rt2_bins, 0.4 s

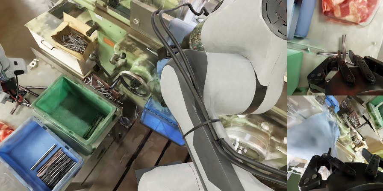R 350 -360 401, 48 2 -88, -1 100 2, 88. L 457 242 40, -20 12 -97, 51 86 0, 30. Camera 45 -143 848, 39 -18 -90, -21 -97 11

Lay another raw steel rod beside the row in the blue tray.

0 128 128 128 128 128 128 0 127 128 127 128 128 128 168
